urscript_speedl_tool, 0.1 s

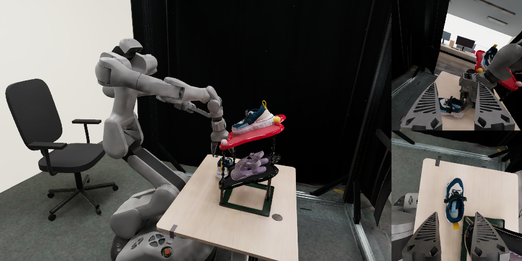R 167 651 1350, 19 98 11, 95 -15 -27, 110. L 90 440 1465, 89 35 -30, -19 -31 -93, 118. Camera 786, 0 34 94, 100 0 0

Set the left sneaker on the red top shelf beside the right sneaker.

speedl(in_tool([0.007, -0.002, 0.115, 0.00, 0.00, 0.11]), a=5) # right
rq_move(19) # right
speedl(in_tool([0.000, 0.000, 0.000, 0.00, 0.00, 0.00]), a=5) # left
rq_move(3) # left
